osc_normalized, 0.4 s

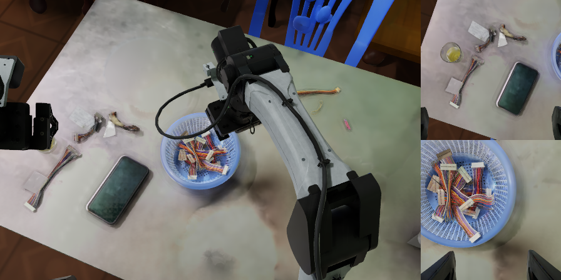R 355 -72 168, 10 10 -99, 47 -88 -4, 57. L 268 273 319, 46 -1 -89, 0 -100 2, 98. Camera 0 -42 872, 42 2 -91, 4 -100 0

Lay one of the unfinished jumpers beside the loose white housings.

[0.099, 0.219, -0.159, -0.030, 0.073, 0.136, -0.01, 0.000, 0.000, 0.000, 0.000, 0.000, 0.000, -1.00]
